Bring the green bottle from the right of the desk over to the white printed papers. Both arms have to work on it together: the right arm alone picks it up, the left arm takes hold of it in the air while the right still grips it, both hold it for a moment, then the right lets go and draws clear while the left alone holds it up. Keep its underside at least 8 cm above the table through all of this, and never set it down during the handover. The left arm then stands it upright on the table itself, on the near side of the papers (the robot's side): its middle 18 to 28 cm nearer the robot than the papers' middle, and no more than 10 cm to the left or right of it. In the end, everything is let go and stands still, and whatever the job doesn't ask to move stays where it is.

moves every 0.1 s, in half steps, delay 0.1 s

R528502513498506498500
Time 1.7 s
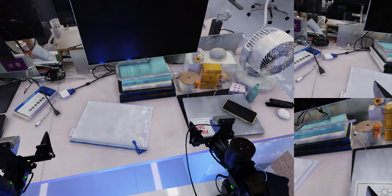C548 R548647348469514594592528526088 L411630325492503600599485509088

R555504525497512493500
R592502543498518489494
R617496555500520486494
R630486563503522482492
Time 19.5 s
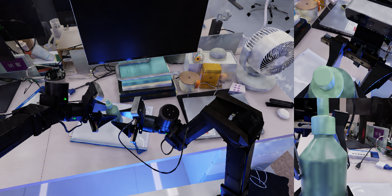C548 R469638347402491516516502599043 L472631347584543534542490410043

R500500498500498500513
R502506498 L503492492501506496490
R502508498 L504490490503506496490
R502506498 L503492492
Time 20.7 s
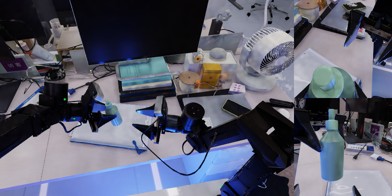C548 R493633343401499516516500599056 L469631347583543537544491411043

R582506481490498472500 L419506499495466505490
R557508485491496478500 L397508500495456507490
R540506488492496485500 L383508499493452507490
R519506493493496491500 L377510498493450507490
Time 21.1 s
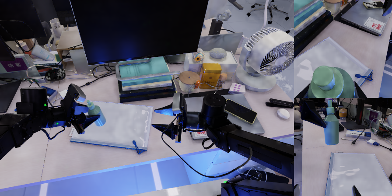C548 R506632341402513516516501599056 L451630346570546555565492425043

R507506495 L377510498493450507490
R501504496 L377512496491450507490
L377512496491450507490
L375514496491450507490
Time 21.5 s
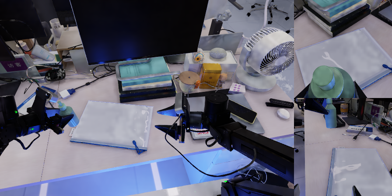C548 R507633341402515515515502599056 L427631346547550573586493450043

L375514496493450507490
L375518494493450507490
L375520494493450507490
L375528494493450507490
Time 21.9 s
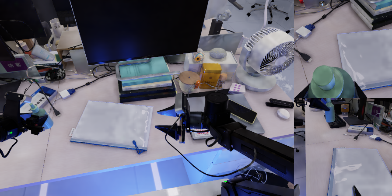C548 R507633340402515514515503599056 L403633345520554581598495479043

L377534496495448507490
L387560498495460505490
L395578497497472504490
L427592498499486504490
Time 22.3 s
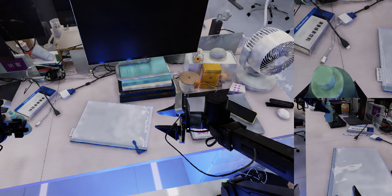C548 R507633340402515514515503599056 L382645343498558581600497505043

L457590503503496505490
L479576507505502505490
L485564506503500505490
L491548505503500505490
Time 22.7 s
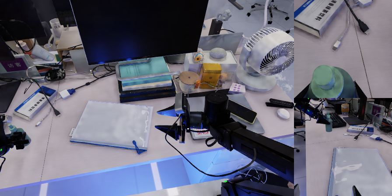C548 R507633340402515514515503599056 L377661343496558581600497507043

L493540503
L493528503
L493522503
L495516503
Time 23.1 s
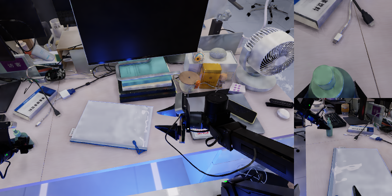C548 R507633340402515514515503599056 L377667343496558582600498506043

L498514502
L498510500500498502514
L498510498498498500514
L497510495498496500512
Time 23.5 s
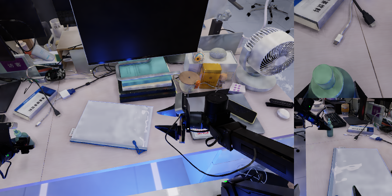C548 R507633340402515514515503599056 L377668344496556583600499506055

L497510495
L499508496
L498508498
L496508497
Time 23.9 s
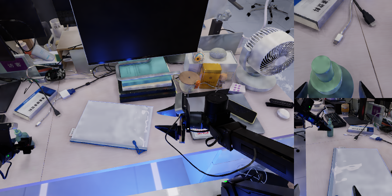C548 R507633340402515514515503599056 L377668343495556583600499507056

L496506497
hold
hold
hold
